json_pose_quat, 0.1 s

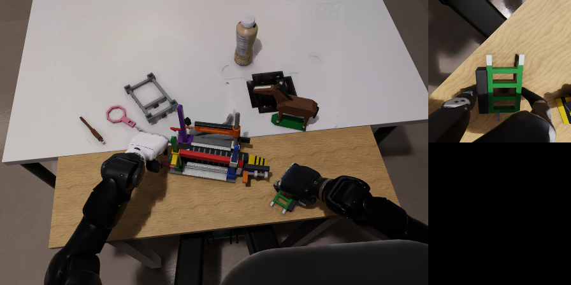R 362 -154 21, -3 -1 -100, 65 76 -3, 54, tips -1 81 174, -2 150 179, -14 100 120, -32 100 120, -50 102 118. L 482 174 54, -4 -18 -98, 97 -24 0, 27, tips -1 99 164, -5 144 174, 7 102 116, 26 106 115, 44 111 111. Camera 117 64 872, 44 -3 -90, -8 -100 0
{"right": {"position": [0.362, -0.154, 0.021], "rotation": [0.011, -0.344, -0.939, 0.012], "gripper": 0.054, "thumb": [-0.001, 0.081, 0.174], "index": [-0.002, 0.150, 0.179], "middle": [-0.014, 0.100, 0.120], "ring": [-0.032, 0.100, 0.120], "little": [-0.050, 0.102, 0.118]}, "left": {"position": [0.482, 0.174, 0.054], "rotation": [0.059, 0.783, 0.615, -0.072], "gripper": 0.027, "thumb": [-0.001, 0.099, 0.164], "index": [-0.005, 0.144, 0.174], "middle": [0.007, 0.102, 0.116], "ring": [0.026, 0.106, 0.115], "little": [0.044, 0.111, 0.111]}}

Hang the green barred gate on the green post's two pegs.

{"right": {"position": [0.365, -0.155, 0.038], "rotation": [0.002, -0.345, -0.939, 0.008], "gripper": 0.010, "ring": [-0.032, 0.100, 0.119]}, "left": {"gripper": 0.032, "thumb": [-0.001, 0.100, 0.164], "index": [-0.005, 0.143, 0.174]}}
